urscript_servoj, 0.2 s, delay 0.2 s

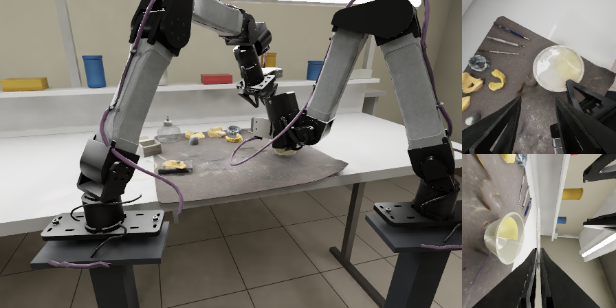R joints 51 115 39 55 64 -71, 362 -106 100, 95 -26 -15, 15 -4 99, 5. L joints -40 123 112 -50 5 8, 402 -41 159, 32 -37 -87, -75 -66 1, 49. Camera -441 113 337, 93 -6 -37, -7 -100 0
servoj([0.8897, 2.0052, 0.6819, 0.9616, 1.1232, -1.2418]) # right
rq_move(242) # right
servoj([-0.6897, 2.1501, 1.9601, -0.8760, 0.0810, 0.1336]) # left
rq_move(115) # left

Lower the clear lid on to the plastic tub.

servoj([0.8850, 2.1573, 0.6797, 1.1032, 1.1090, -1.2369]) # right
rq_move(255) # right
servoj([-0.6897, 2.1502, 1.9601, -0.8784, 0.0810, 0.1336]) # left
rq_move(112) # left
